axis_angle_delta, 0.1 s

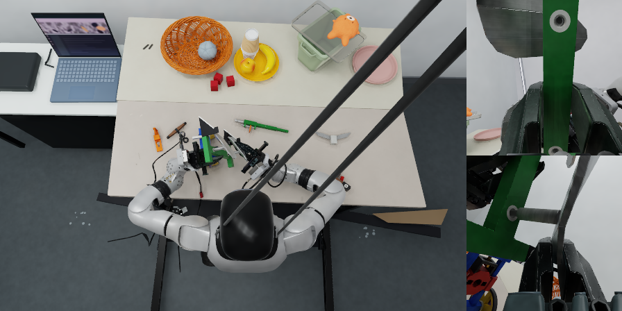R 274 25 199, 43 80 42, 50 -59 63, 4. L 233 78 242, 9 -82 56, -98 -18 -11, 20. Camera -37 39 1046, 31 0 -95, 1 -100 1

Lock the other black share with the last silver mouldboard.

right position: -0.1 0.2 -0.2; rotation: -0.43 -0.52 0.74 0.3; gripper: 0.0
left gripper: 0.0
